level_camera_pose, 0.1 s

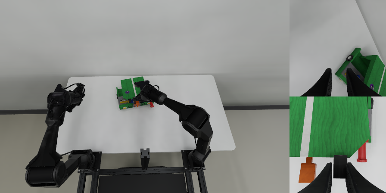R 1 818 456, -8 94 34, 98 1 22, 16. L -331 691 395, -3 85 53, 46 -46 76, 16. Camera 991, 1 87 50, 100 -1 0
R500704364492594534598501522016 L417673349497585553546454576016

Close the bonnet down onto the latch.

R501714360495597524598500521000
